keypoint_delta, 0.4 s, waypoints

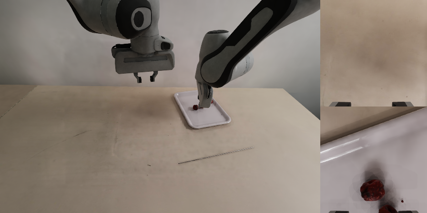R 190 405 531, 0 100 0, 11 0 99, 41. L -46 276 486, -1 100 -1, 97 1 24, 34. Camera 463, 1 64 77, 100 -2 0

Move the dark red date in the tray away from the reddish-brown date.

R487523501499499495500499504 L500500500496500498505500500
